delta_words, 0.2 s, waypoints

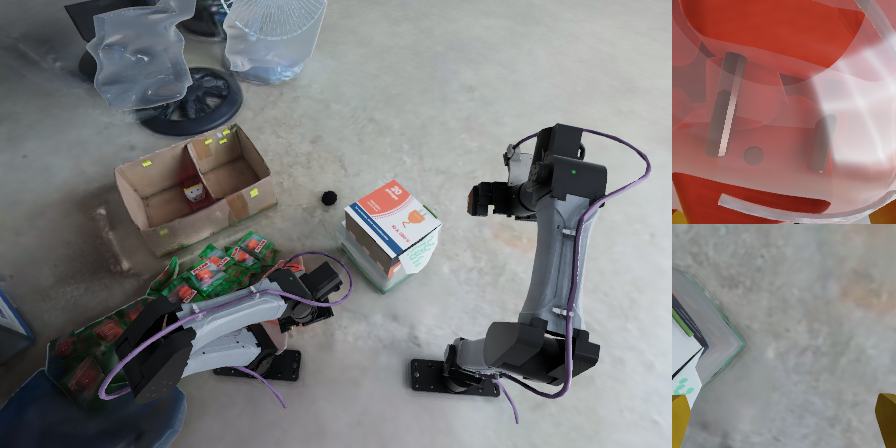R 345 590 437, 4 88 47, 100 1 -9, 93. L -69 863 303, 4 98 18, 95 -10 30, 74. Camera 894, 0 83 56, 100 0 0

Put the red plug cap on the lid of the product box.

R right 0 L right 1 up 57 near 3 tipaway 1 cw 1 tipright 1 open 1
